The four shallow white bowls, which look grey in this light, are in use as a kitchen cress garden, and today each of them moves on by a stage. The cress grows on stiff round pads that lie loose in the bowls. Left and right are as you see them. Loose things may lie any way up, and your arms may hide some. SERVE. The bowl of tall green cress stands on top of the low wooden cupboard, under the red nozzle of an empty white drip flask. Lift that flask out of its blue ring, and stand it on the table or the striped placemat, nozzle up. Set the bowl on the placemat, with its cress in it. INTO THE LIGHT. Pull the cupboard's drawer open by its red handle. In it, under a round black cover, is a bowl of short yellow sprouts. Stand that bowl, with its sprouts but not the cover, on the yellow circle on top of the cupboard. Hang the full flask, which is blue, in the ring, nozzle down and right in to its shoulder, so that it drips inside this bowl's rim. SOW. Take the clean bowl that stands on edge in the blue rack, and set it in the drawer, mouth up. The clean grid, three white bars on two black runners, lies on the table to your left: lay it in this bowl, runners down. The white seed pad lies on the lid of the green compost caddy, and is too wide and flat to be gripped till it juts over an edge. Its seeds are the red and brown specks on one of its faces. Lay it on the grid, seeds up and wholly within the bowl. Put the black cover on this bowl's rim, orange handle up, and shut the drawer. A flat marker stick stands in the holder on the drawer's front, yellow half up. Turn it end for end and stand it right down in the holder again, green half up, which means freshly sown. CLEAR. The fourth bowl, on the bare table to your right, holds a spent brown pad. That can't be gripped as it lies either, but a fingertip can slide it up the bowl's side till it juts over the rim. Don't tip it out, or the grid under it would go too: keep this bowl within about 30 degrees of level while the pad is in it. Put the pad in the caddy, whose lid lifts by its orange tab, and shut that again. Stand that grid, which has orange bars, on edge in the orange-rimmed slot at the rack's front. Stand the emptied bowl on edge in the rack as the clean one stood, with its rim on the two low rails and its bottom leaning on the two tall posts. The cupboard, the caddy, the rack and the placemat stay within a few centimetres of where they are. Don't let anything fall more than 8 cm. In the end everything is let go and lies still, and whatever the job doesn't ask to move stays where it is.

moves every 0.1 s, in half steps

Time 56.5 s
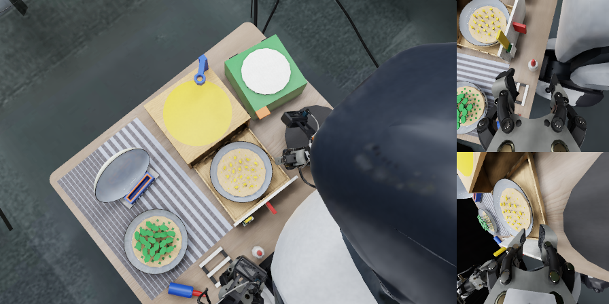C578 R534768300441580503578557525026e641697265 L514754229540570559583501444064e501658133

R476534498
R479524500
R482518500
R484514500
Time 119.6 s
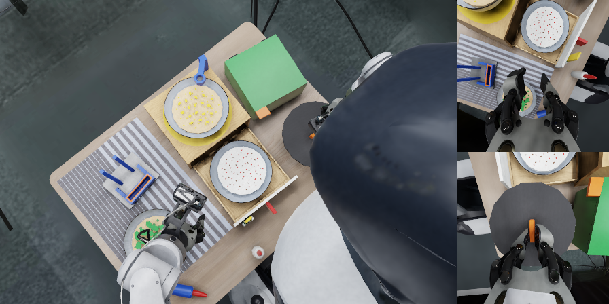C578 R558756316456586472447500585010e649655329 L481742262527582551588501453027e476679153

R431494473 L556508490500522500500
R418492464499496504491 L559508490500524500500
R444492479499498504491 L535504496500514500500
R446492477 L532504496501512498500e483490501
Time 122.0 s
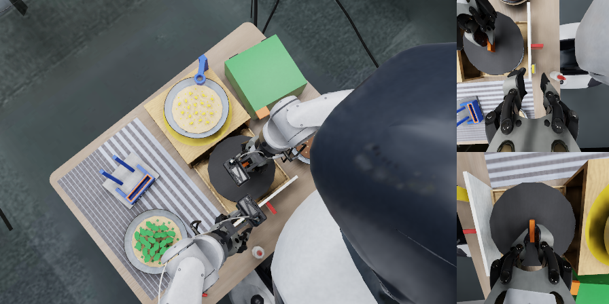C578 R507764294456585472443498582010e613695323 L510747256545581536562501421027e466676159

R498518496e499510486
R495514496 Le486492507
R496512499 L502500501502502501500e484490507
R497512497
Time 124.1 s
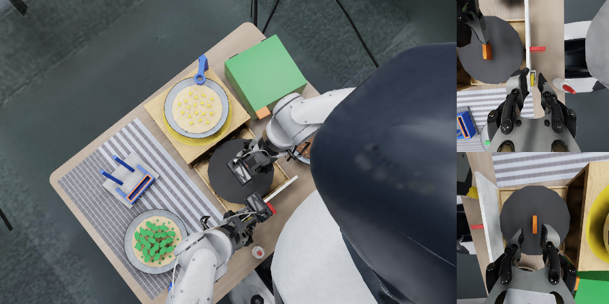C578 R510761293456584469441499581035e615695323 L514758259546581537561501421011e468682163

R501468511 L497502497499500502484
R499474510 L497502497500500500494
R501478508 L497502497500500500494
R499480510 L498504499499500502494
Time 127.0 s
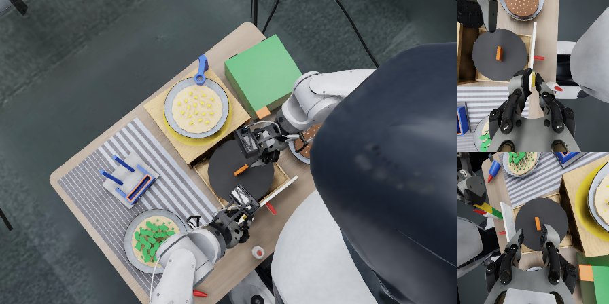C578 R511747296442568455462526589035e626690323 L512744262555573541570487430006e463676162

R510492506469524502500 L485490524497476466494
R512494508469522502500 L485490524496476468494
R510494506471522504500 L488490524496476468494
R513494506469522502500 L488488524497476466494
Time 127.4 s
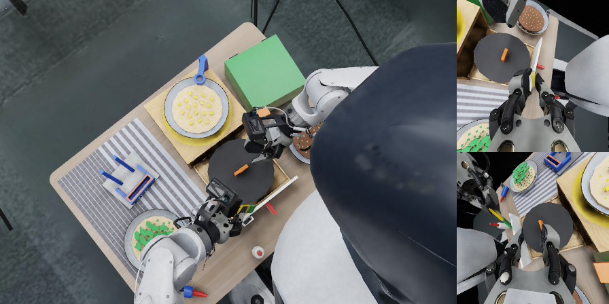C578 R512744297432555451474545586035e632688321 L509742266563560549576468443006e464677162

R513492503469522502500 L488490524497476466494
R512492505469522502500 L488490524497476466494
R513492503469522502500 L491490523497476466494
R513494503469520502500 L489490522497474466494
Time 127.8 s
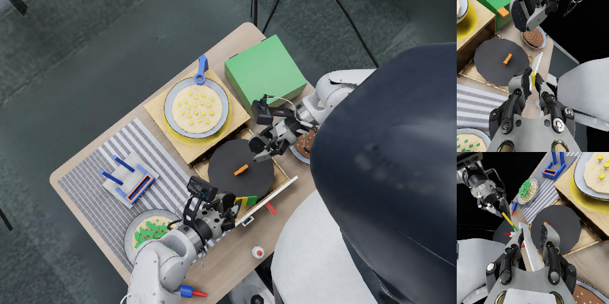C578 R514741298423542451486563577035e636687319 L506740271566546559575449457006e465678162

R513494503469520502500 L489488522497474466494
R512494505469522502500 L488490524497476466494
R510492503469522502500e522502474 L488490524497476466494
R512492502469522502500e521502473 L488490524497476466494
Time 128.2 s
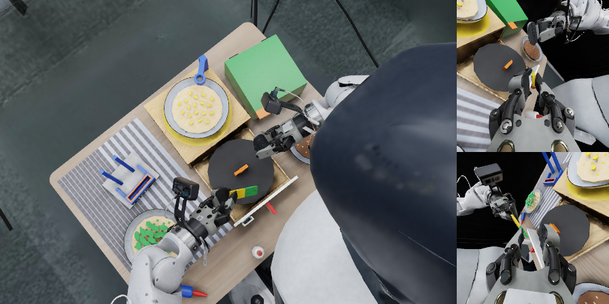C578 R515739300415529456495578562035e640687315 L503738275564533569567431471006e467680162

R510490501468522504500 L488488524497476466494
R511492499468520504500 L488488524497476466494
R510492503469520502500 L488490524497476466494
R510492503469522502500 L486492522497474466494
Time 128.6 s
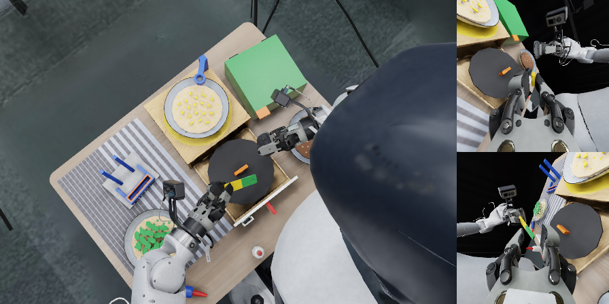C578 R517736301408517465500590544035e644687311 L500735280558520579552417482006e470683162

R510490501468522504500 L488490524497474466494
R510490498468520504500 L489490522497476466494
R508488499469520505500 L486490522497476466494
R507488498472520505500 L486492522494476466494
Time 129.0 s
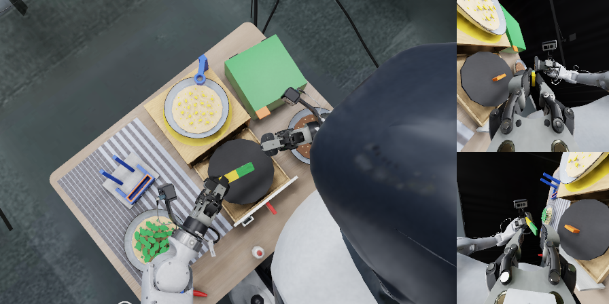C578 R518733303403508477502597523035e646686308 L497733284547510588534406492006e474685162

R507490498473518504500 L486492522494476466494
R507490498476516503500 L490490521498476469494
R504492498479512503500 L491492516499480473494
R503494497485510503500 L494494513498484477494
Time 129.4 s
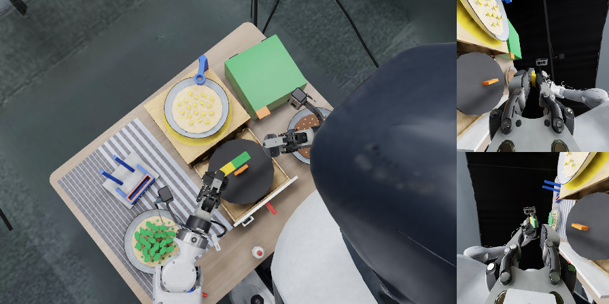C578 R520732303401503486502600508035e648686305 L494731288535503593515401498006e477687162

R501496496493506502500 L495496509499490489494
R501496496493504502500 L497494510499492489494
R501496498492504501500 L494492513500488484494
R501496498492506501500 L494492513500486482494e527512499
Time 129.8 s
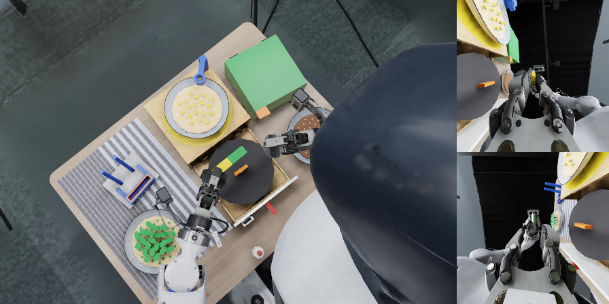C578 R520731303401502489501600503035e649686304 L493731289529502596506400500006e479689162

R501496498493506502500 L495494512500488482494
R501498498494502500500 L498494509499492489494
L500496503
Re501504490 L502496501
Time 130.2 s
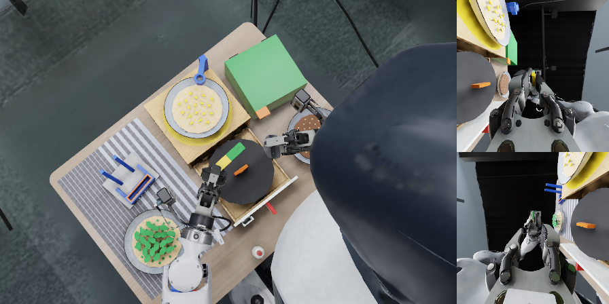C578 R520731304400501491501600500035e649686303 L493730291525501597500400501006e482690162

Re501504490
hold
R500502494
R501502496
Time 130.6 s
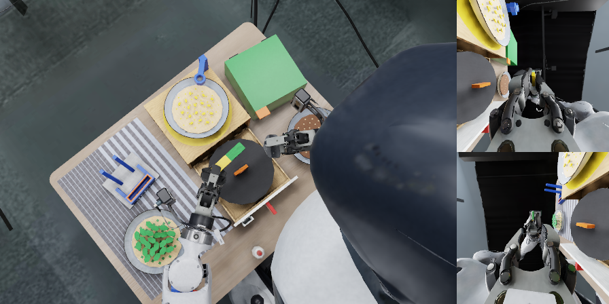C578 R520731304400501491501600500035e649687302 L492730291525501597500400501006e482690162

R500500497
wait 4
R474502496499498502500
R453502497499494502500
R448498500499494504500
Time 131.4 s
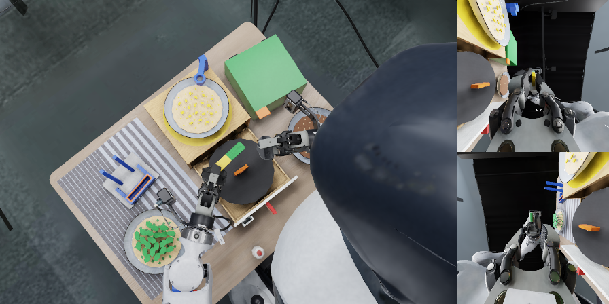C578 R516731302401501489501600499035e646689302 L493730291524501597500400501006e482690162

R458496503
R466500500
R471500497
R477500496
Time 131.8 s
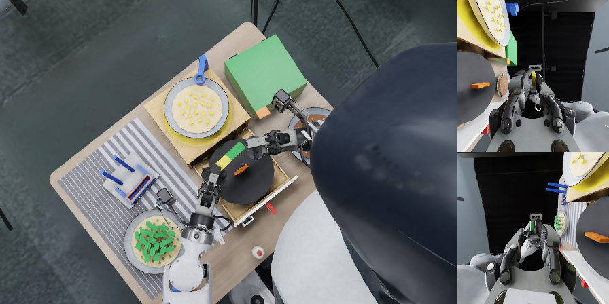C578 R508731303401499488500600499035e641694301 L493730291524501597500400501006e482690162

R481500497
R484500497
R484500497
R484500497
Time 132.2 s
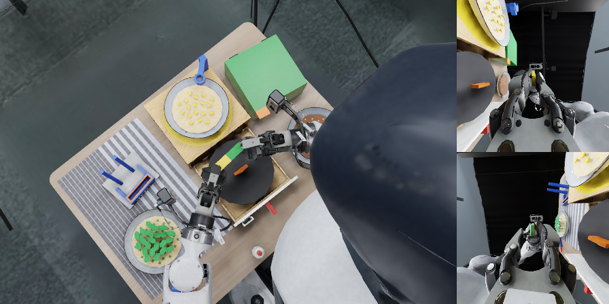C578 R505731302401499488500600499035e639696301 L493730291524501597500400501006e482690162

R484500497
R490502499500498500466
R496502502500498500466
R499502502500500500478
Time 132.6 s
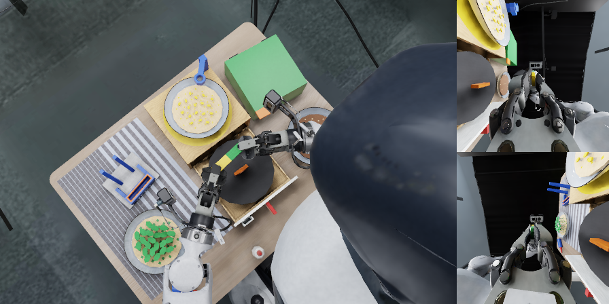C578 R504731302401499487500600499007e638697301 L493730291524501597500400501006e482690162

R500500500500500500495
R500500500500500500495
R500502500500500500495
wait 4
L500500500500500500531
L500500500500500500531
L500500500500500500524
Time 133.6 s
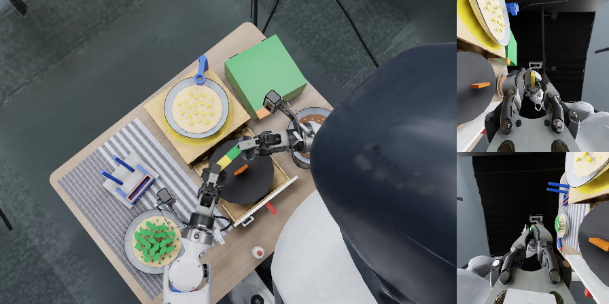C578 R504731302401500487500600499007e638697301 L493730291524501597500400501032e482690161

L500500500500500500506
hold
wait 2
L491500471
L484500442
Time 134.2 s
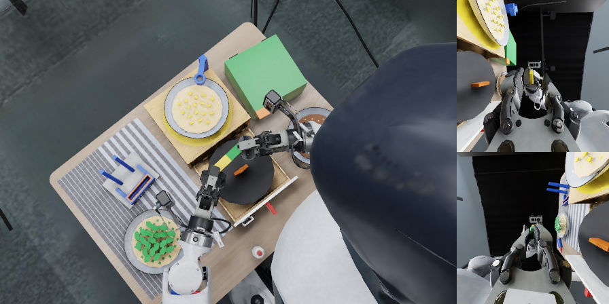C578 R504731302401499487500600499007e638697301 L491729287524500597499400500035e482688160

L487504447
R502500486513492500495 L493504462
R505502473527482499495 L491500464
R509502468534478500495 L490502460
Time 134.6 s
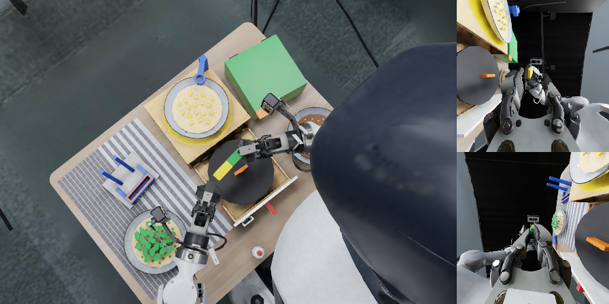C578 R504731299402501481500600508007e637696302 L489730280524500597499400500035e480683155

R509504471534478500495 L493502462
R508504470533478499495 L494502466
R508502470534480500495 L495502469
R509504471534480500495 L494502474e506490487
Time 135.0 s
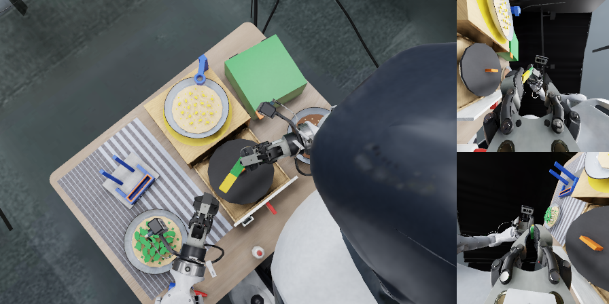C578 R505732292406508466496594534007e637695306 L488730272524500597500400501035e479679152

R509506471533478499495 L494500476e510492488
R509504471534478497495 L494500479
R509502471533478499495 L496500480
R509502468533478499495 L496502483
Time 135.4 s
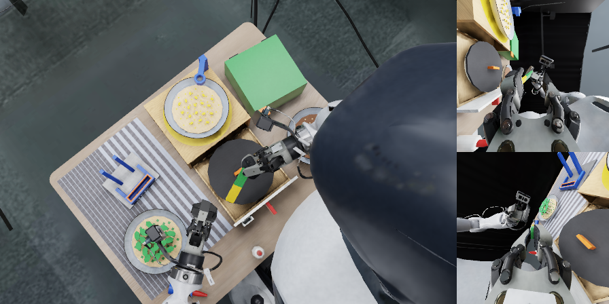C578 R507733285413518455489583554007e637693309 L487730269524500597499400500035e480677149

R509506471534480500495 L496502486
R508502470534480500495 L498502490
R509504471533478499495 L498504490e512502495
R508502470533478499495 L498502493e514504496
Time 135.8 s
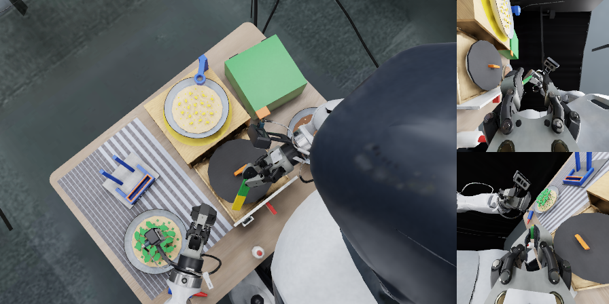C578 R508734279419529449481570569007e636693312 L486729267525500597500400500035e480676149

R508504472534480500495e493502505 L498504496
R508502470534478500495
R506500468531480500495
R504498467531480500495
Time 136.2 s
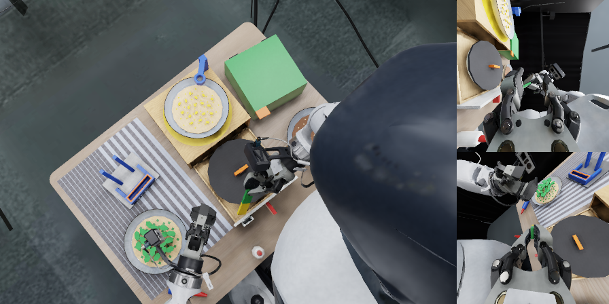C578 R510735272428544446469549581007e633693313 L486729267524500597500400500035e482677148

R506500468531478500495
R506500468533478502495 Le514508499
R505500470534480500495 Le517508499
R506498465531478500495
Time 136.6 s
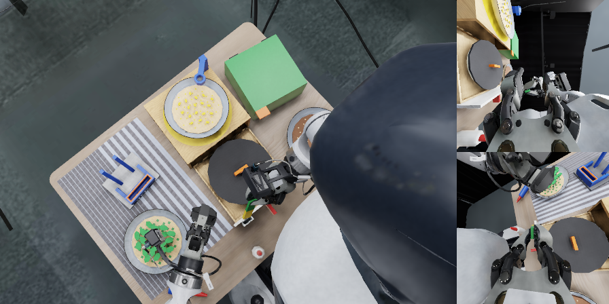C578 R512737266437558448456529585007e629695315 L486730267524500597500400501035e483677148

R503498466531478500495
R504502467531478500495
R503502466531478500495
R502512473527482502495
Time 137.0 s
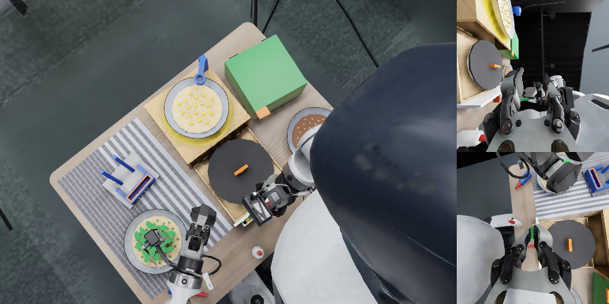C578 R513738260445569454444510582007e624697315 L486730267524500597500400501035e484678148

R500516476523484501495
R500526487513490500495 Le514508499
R495524496 Le517508499
R499524504
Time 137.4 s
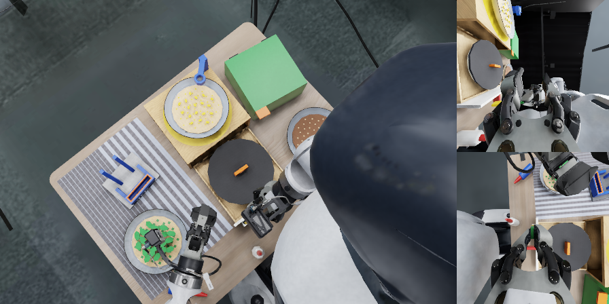C578 R512742258446572456439503579007e621699314 L486730267525501597500400501035e485678148

R500520503
R500518500
R501518498
R501516498501500498495
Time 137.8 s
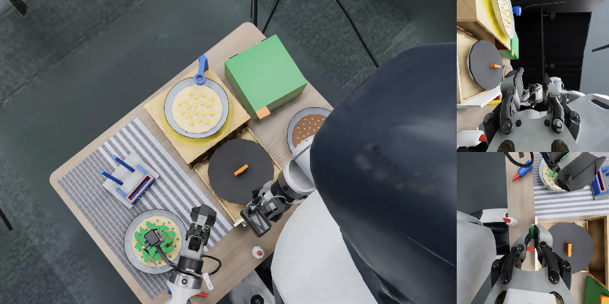C578 R512745259446572456439503579007e620699314 L486730267524501597500400501035e486678148

R502516501
R500510500 Le513506500
R501506498 Le513506500
hold
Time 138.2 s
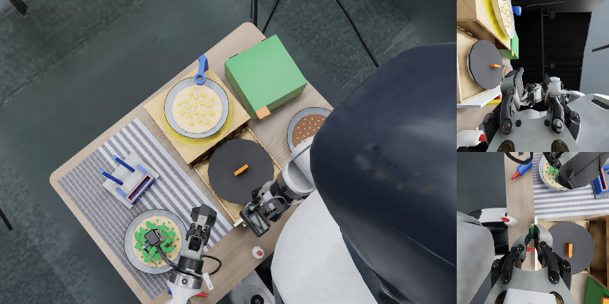C578 R512747259447573457439503579007e620699314 L486730267524501597500400501035e487679148

hold
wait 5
R502506501500498503495
R504512501
R506514502500498503495
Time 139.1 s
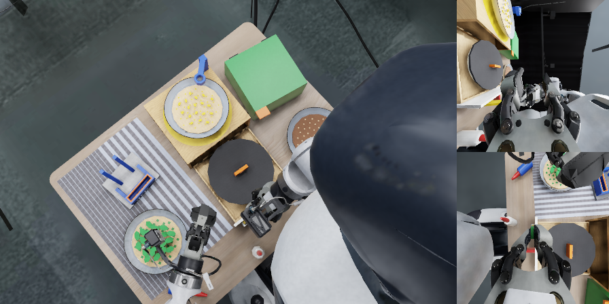C578 R512748258446572456438502579007e621699314 L486730267524501597500400501035e487679148

R506512502
R505514504
R505512504
R506510505
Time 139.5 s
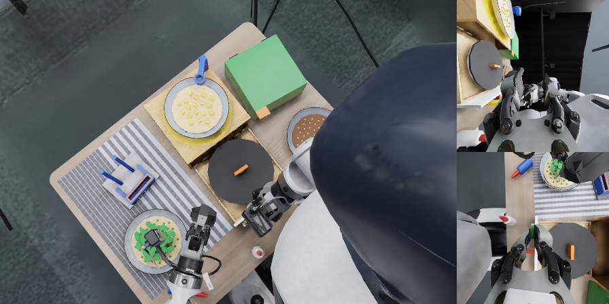C578 R512750259445571456438501578007e622699314 L486730267524501597500400501035e487679148

R507506504
R505504504
R503502503
R502502501
R498506499505500494495
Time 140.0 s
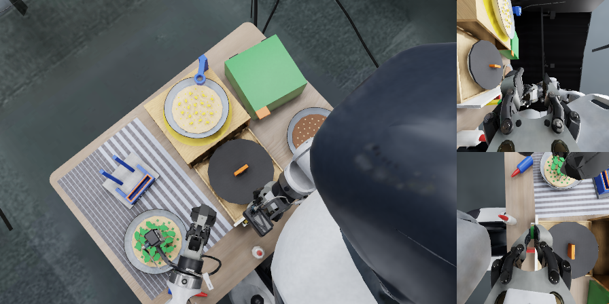C578 R513750259445571456438501578007e622698314 L486730267524501597500400501035e487679148

R494508495506500490495
R494506498505500491495
R494508498506500492495
R491508495508500491495
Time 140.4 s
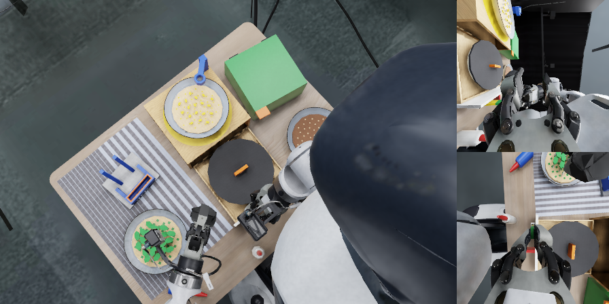C578 R512752258451577459438502578007e617701312 L486730267524501597500400501035e487679148

R493508496508500491495
R494506498505500494495
R496506499
R497508500
